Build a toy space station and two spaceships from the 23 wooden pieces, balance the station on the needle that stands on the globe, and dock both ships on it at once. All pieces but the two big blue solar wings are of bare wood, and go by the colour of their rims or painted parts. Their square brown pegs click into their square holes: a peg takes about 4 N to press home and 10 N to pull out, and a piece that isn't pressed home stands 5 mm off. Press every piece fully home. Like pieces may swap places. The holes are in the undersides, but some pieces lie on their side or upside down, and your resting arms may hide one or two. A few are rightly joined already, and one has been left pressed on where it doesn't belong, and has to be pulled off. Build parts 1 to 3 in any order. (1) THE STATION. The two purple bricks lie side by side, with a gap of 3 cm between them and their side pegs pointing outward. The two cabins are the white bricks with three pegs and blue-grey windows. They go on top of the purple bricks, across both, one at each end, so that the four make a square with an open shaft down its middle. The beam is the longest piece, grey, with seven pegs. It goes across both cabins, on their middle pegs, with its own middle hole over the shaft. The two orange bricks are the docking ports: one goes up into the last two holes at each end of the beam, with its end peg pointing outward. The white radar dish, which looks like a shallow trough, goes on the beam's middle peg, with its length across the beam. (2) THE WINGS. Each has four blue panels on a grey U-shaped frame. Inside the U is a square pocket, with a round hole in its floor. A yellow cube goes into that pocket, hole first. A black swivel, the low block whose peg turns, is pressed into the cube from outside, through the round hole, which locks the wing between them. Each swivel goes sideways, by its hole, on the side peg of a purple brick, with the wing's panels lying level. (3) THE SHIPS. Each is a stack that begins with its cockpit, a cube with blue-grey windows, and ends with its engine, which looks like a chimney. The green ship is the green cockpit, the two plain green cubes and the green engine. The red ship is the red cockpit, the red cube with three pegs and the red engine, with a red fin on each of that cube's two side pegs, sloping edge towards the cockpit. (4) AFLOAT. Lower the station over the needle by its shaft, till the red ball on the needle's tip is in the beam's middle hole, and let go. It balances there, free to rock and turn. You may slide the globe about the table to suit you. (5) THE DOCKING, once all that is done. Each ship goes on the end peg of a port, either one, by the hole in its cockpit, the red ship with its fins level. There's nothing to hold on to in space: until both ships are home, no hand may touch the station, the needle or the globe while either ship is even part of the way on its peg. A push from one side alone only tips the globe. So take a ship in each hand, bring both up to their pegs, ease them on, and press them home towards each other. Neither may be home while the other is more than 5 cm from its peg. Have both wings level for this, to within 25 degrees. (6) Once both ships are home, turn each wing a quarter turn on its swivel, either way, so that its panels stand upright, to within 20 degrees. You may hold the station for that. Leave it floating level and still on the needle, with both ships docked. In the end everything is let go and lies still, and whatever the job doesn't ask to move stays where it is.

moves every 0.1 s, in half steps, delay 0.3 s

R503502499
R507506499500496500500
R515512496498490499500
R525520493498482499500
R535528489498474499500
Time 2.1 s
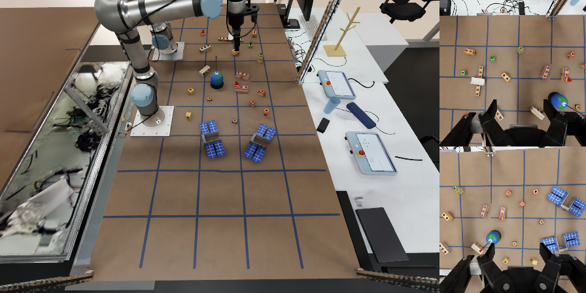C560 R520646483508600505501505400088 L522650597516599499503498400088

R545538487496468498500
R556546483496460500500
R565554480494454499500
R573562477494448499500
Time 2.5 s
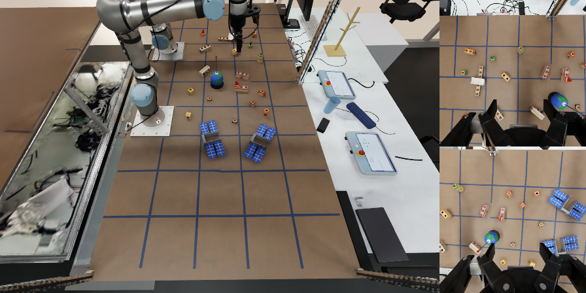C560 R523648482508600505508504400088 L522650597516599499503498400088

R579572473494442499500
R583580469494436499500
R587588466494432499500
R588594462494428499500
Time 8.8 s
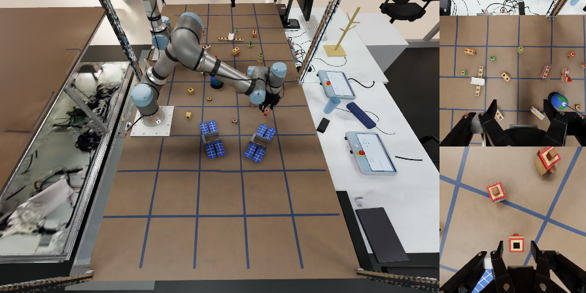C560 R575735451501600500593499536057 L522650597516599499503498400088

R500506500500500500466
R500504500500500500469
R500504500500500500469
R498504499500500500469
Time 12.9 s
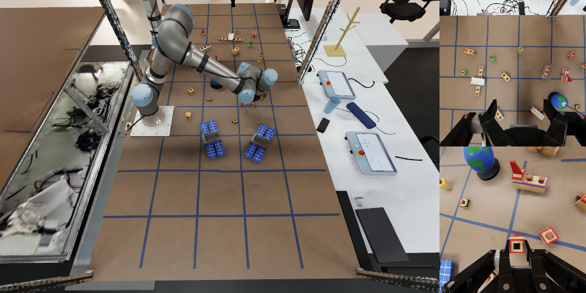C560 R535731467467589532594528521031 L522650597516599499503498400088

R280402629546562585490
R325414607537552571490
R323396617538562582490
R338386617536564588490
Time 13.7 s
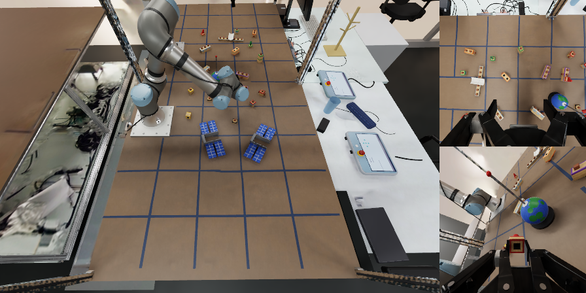C560 R485714494450540577564577501031 L522650597516599499503498400088

R458452541511530540490
R477472523506516522490
R489484510503508512490
R495492507502504505490
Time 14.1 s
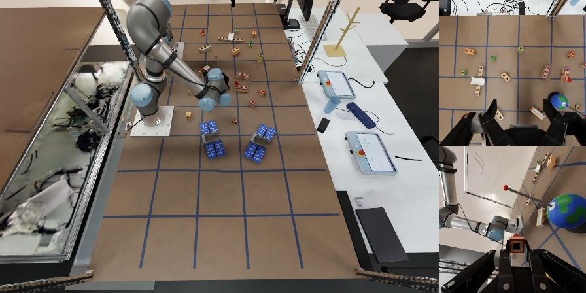C560 R471701506461514591534594499031 L522650597516599499503498400088

R498496504
hold
hold
hold
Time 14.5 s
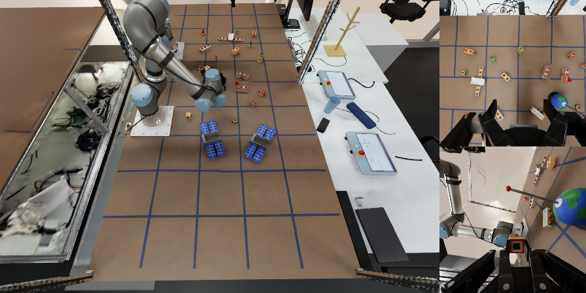C560 R469699508465510593526596500031 L522650597516599499503498400088

hold
L500460500
L500420500
L500382500
L500358500
L500384500500500500470
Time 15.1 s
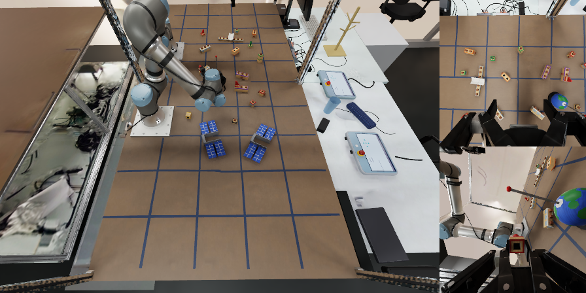C560 R469699508466509593526597500031 L522648597516599499503498400088

L500418500500500500470
L498452499500500500470
L498476499
L500488500500500500481
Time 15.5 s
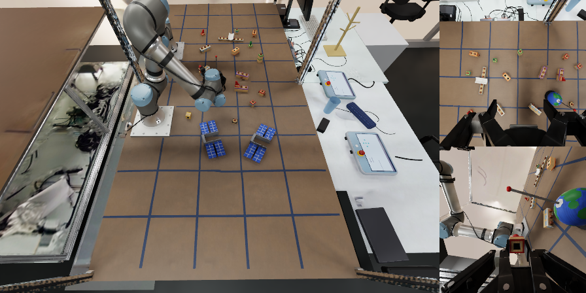C560 R469699508466509593526597500031 L522634597516599499503498400088

L500496500
hold
hold
L500504500
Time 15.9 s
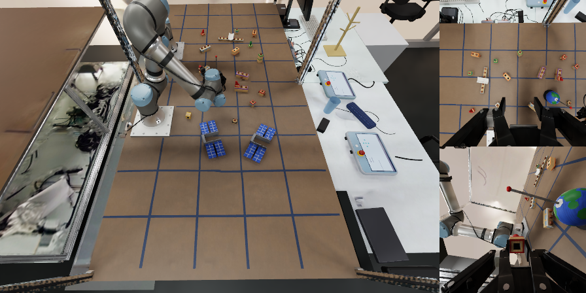C560 R469699508466509593526596500031 L522629597516599499503498400058

L500504500
hold
hold
hold
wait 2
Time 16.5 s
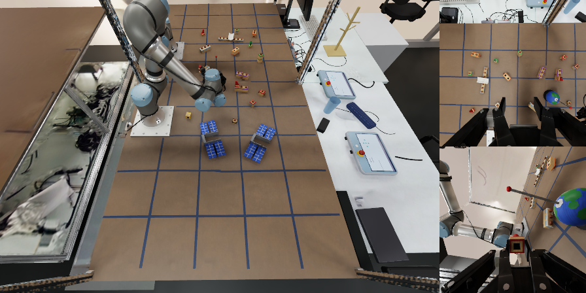C560 R469699508466509593526596500031 L522629597516599499503498400057

hold
L493508497498498504500
L475540487495492517500
L443584475490484537500
L400632459487472560500
L355670443485460585500
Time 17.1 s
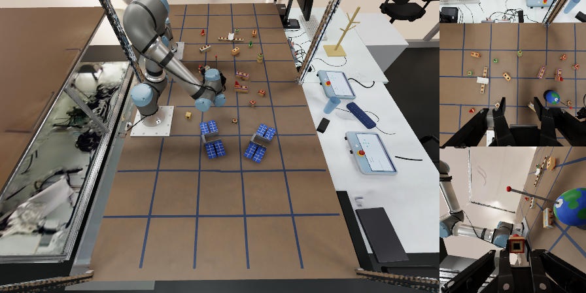C560 R469699508466509593526596500031 L522630597516599499503498400057

L307688431489450606500
L338646442492458588500
L307636438499452602500
L280614435506446616500
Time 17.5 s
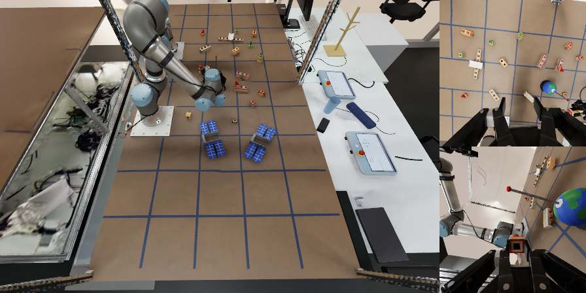C560 R469699508466509593526596500031 L512644593495600494514495401057

L320584448509458595500
L294564441516452609500
L284534441526452620500
L271506435538450634500
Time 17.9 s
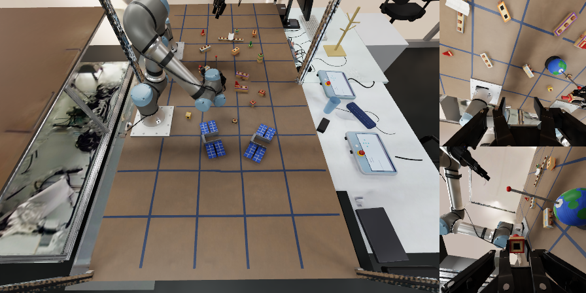C560 R469699508466509593526596500031 L488662585455589487534504406057

L277476436545452642500
L302452440551460638500
L338436447550468626500
L379434458543478606500
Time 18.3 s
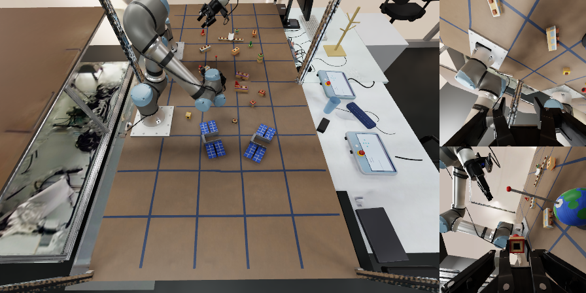C560 R469699508466509593526596500031 L462667578422559481544532416057

L418444469534486578500
L452462479523492552500
L474476489513496530500
L488488493506498516500
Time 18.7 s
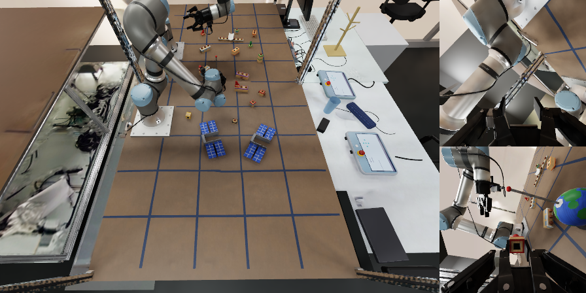C560 R469699508466509593526596500031 L441661572404516476529567432057

L494494498503498508500
hold
hold
hold
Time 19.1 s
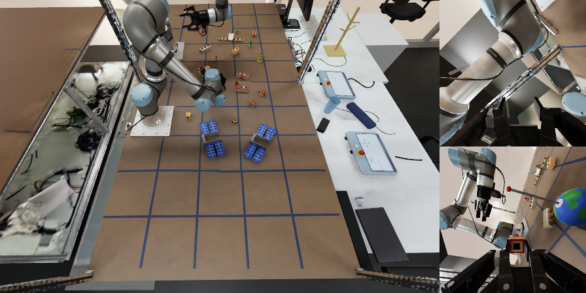C560 R469699508466509593526596500031 L436657570403502474519576438057

L497496497502500505500
L486484492509498519500
L472464484519498541500
L462438472534498567500
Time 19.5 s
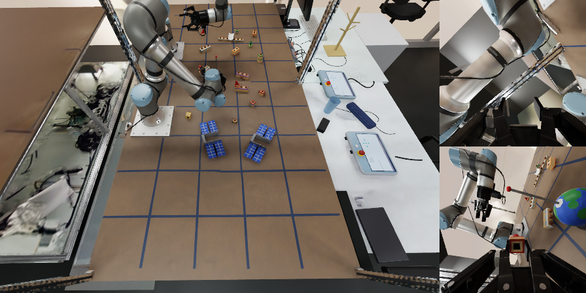C560 R469699508466509593526596500031 L436657570404501474518577438057

L458412462549500593500
L466388453562504619500
L485372443573512639500
L513366436579522654500
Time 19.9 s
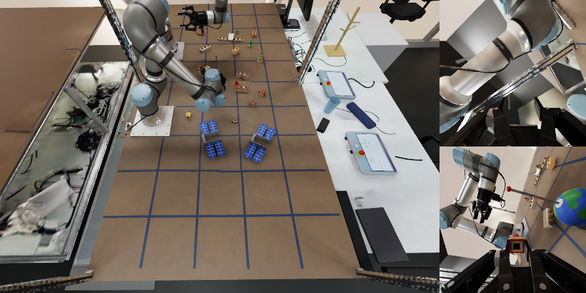C560 R469699508466509593526596500031 L433653568405488472506583444057

L546370430583532665500
L578386425581542670500
L603410423575552672500
L620438424567556667500
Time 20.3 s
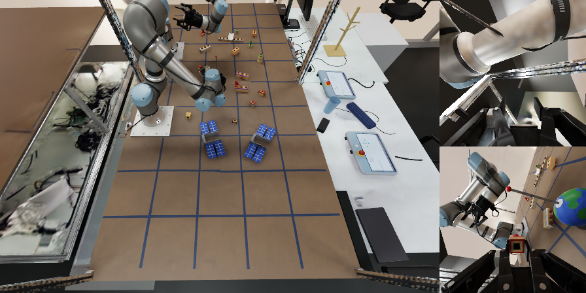C560 R469699508466509593526596500031 L430638561422448465457585470057

L623468427556558657500
L616492433544554639500
L599508443533546615500
L573514458522534586500
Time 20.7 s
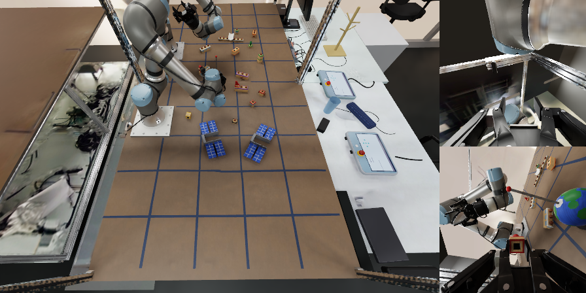C560 R469699508466509593526596500031 L441626552464419454408538505057

L547512472514522554500
L527508483508514532500
L512504492504506515500
L506502496501504507500
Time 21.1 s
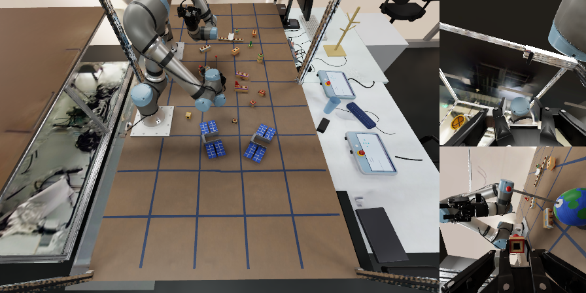C560 R469699508466509593526596500031 L454625545497417445404486526057

hold
hold
hold
hold
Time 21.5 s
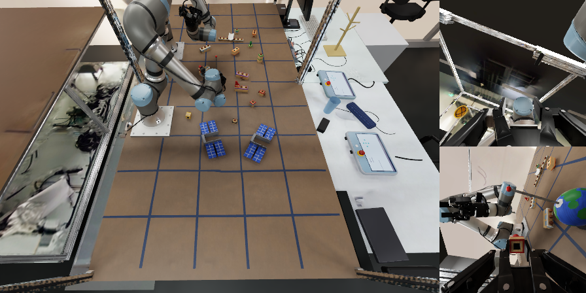C560 R469699508466509593526596500031 L456626544503418443408476530057

L503502497502502505500
L517508490504508521500
L538522477509518545500
L562544462515528576500
L584570447517540606500
L596604435518550634500
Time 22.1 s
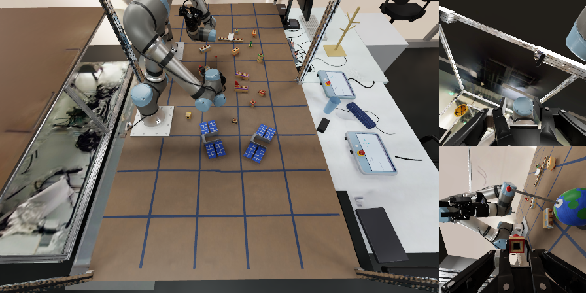C560 R469699508466509593526596500031 L457627543505419442409472531057

L600640426516558658500
L590678419512564678500
L571710417508564693500
L542734418503562700500
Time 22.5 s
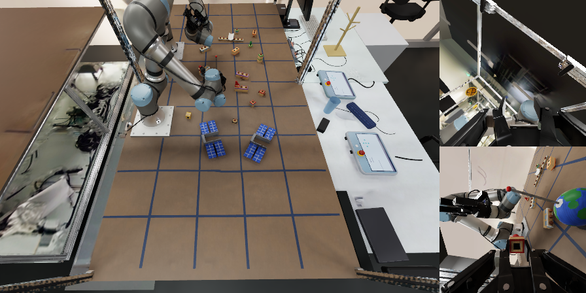C560 R469699508466509593526596500031 L467634538526429435433438540057

L509746425497556702500
L477744433493548696500
L450728445493538682500
L434700456492530663500
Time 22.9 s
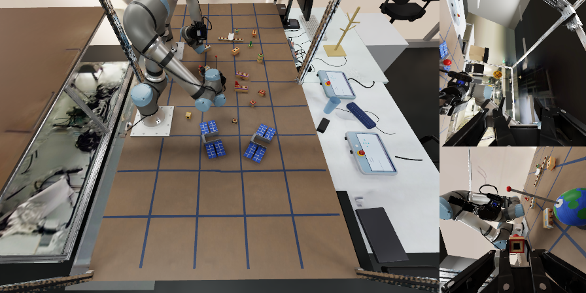C560 R469699508466509593526596500031 L477657528550464421507411546057

L431662468496522635500
L442618479496514599500
L457576488498510565500
L472542494499504537500
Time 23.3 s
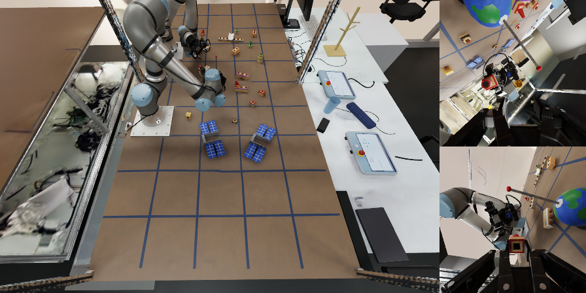C560 R469699508466509593526596500031 L473685520548501412574446540057

L484522497500502520500
L492510499500502509500
L496504500
hold
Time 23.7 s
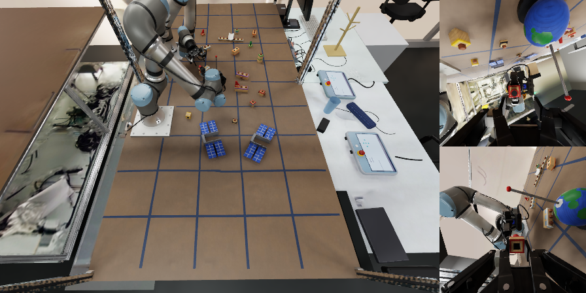C560 R469699508466509593526596500031 L467696518541515410589473537057

hold
hold
hold
hold
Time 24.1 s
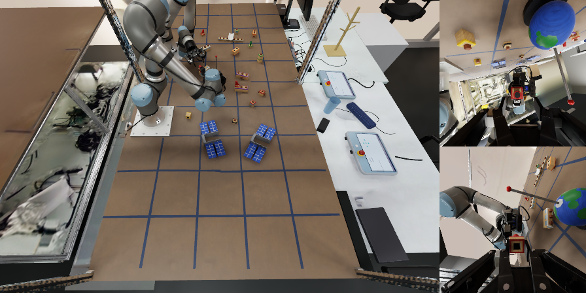C560 R469699508466509593526596500031 L466697518540517410590476536057

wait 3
L501500492
L503502484
L505502478
L505504474
L506504472
L506504472
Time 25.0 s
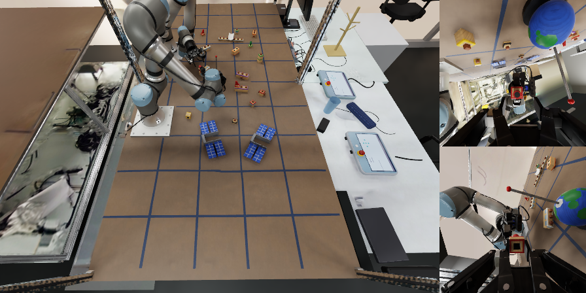C560 R469699508466509593526596500031 L467697518540517410590476536057

L503504477
L504504480
L506504481
L505504483
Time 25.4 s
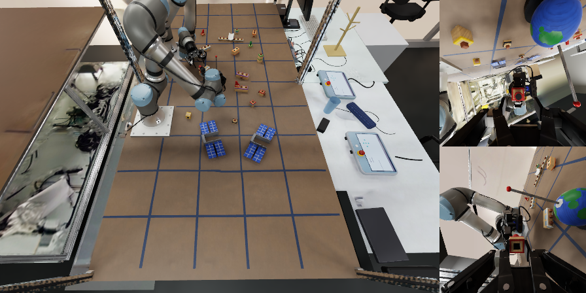C560 R469699508466509593526596500031 L467697515540517410590476536057

L507504483
L507504483
L506504485
L506504485
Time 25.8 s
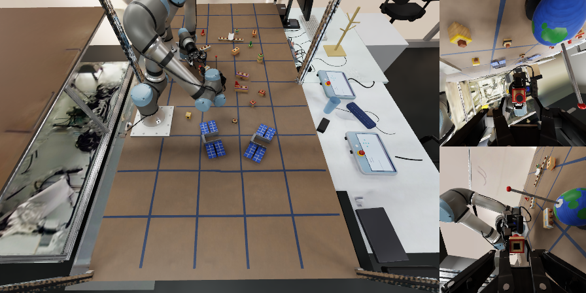C560 R469699508466509593526596500031 L468698512540516410590475536057

L506504487
L506504487
L505504489
L505504489
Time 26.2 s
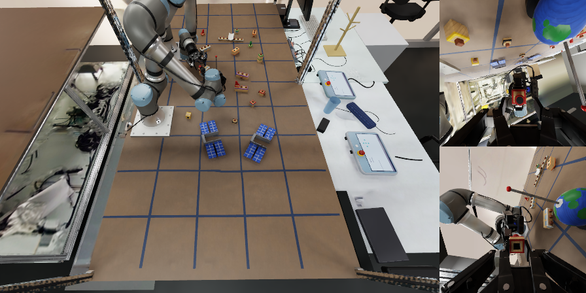C560 R469699508466509593526596500031 L469698511540516410590475536057

L504506491
L504506491
L503506493
L501504492
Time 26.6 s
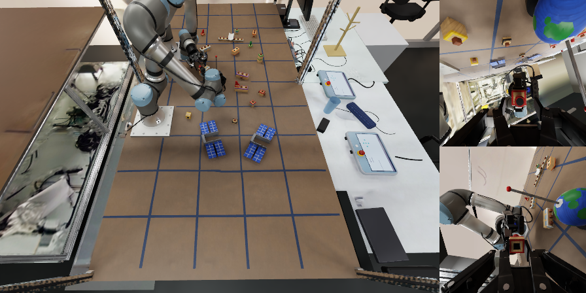C560 R469699508466509593526596500031 L469698509540516410590475536057

L501504492
L501504492
L503504493
L503504493
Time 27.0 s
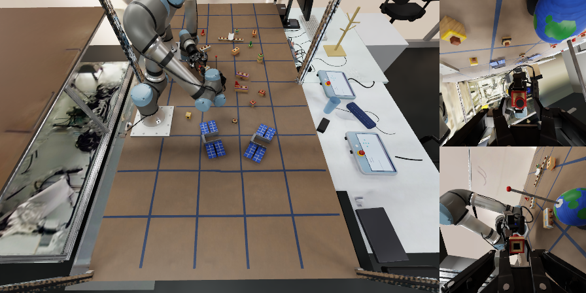C560 R469699508466509593526596500031 L470698509540516410590475536057

L503504493
L504506491
L503506493
L502504494
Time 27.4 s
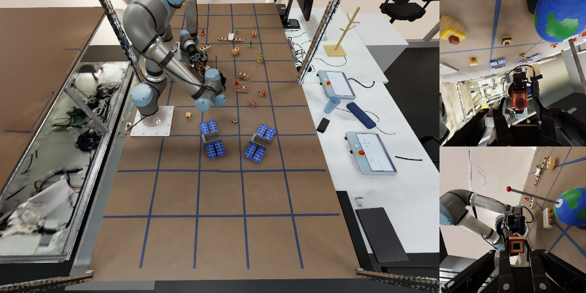C560 R469699508466509593526596500031 L470698508540516410590475536057

L502504496
L501504498
hold
hold
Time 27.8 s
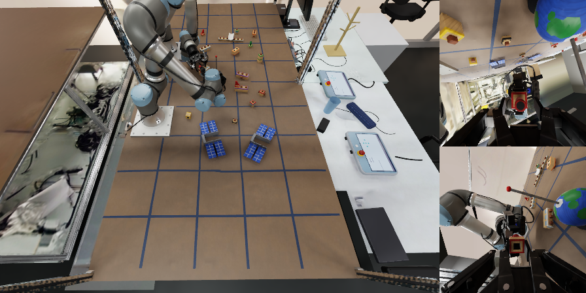C560 R469699508466509593526596500031 L470698507540516410590475536057

hold
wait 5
L500498500500498500460
L500498500500498500460
L500498500498498499460
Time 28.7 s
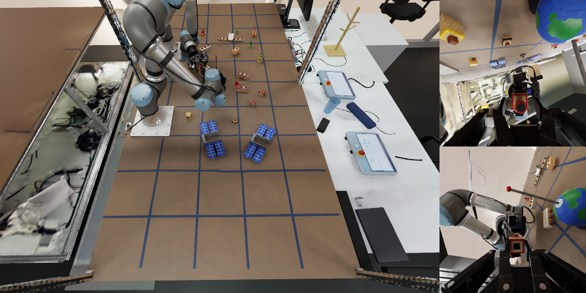C560 R469699508466509593526596500031 L470699507540517410590476536057

hold
L498498499498500499460
L500500500500500500468
L500500500500500500469
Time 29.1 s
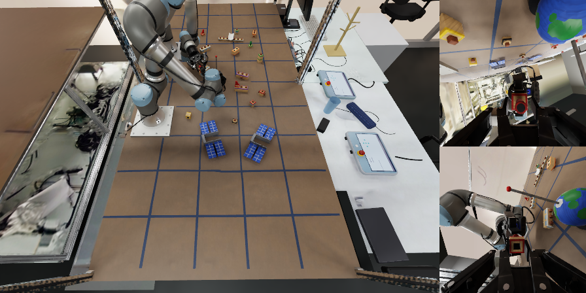C560 R469699508466509593526596500031 L470699507541517410590476536039

L500500500500500500469
hold
hold
hold
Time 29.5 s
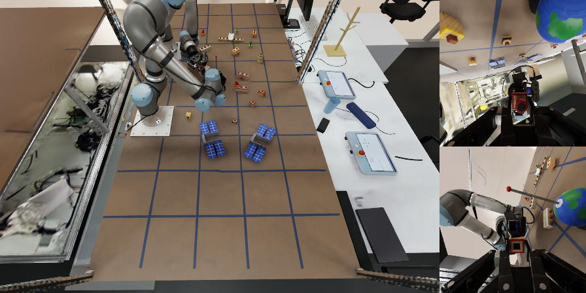C560 R469699508466509593526596500031 L470699507541516410590476537031

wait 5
R500500500500500500525
R500500500500500500525
R500500500500500500525
R500500500500500500525
R500500500500500500524
R500500500500500500509
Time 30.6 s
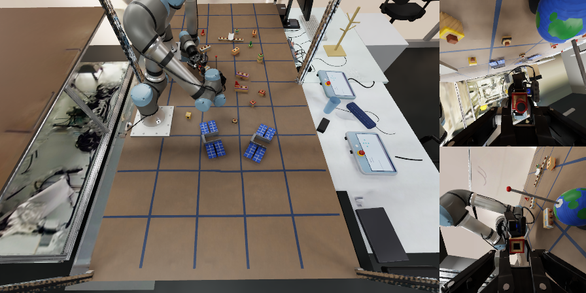C560 R469699508466509593526596500031 L470699507541516410590476537031

hold
hold
hold
hold
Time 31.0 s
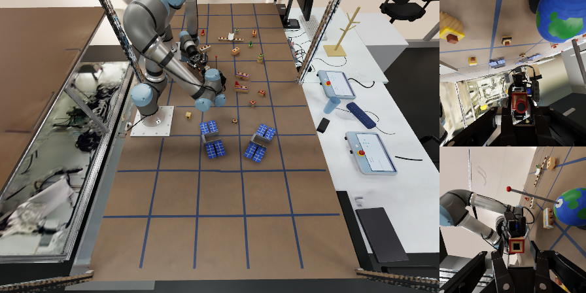C560 R469699508466509593526596500056 L470699507541516410590476537031

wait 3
R503498493
R504498486
R506498481
R507498479
R507498479
R508498482
R507498483
R507498483
